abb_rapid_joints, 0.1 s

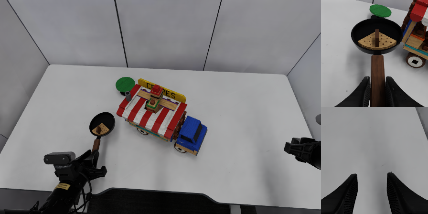R joints -10 47 -44 0 50 0, 234 -345 256, 65 -11 -75, -16 -99 0, 32. L joints -76 65 -4 -90 -58 25, 214 215 130, 88 -8 -47, 3 -98 22, 17. Camera 20 -8 695, 56 4 -83, 7 -100 0
T_ROB_R: MoveAbsJ [-9.6,47.2,-44.3,-0.4,50.2,-0.4], vmax, fine, tool0;
T_ROB_R: g_MoveTo 32.1;
T_ROB_L: MoveAbsJ [-76.4,65.5,-4.3,-89.8,-58.1,24.6], vmax, fine, tool0;
T_ROB_L: g_MoveTo 16.8;

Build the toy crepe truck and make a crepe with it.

T_ROB_R: g_MoveTo 33.1;
T_ROB_L: MoveAbsJ [-87.1,64.3,-4.6,-95.3,-61.4,29.2], vmax, fine, tool0;
T_ROB_L: g_MoveTo 0.0;
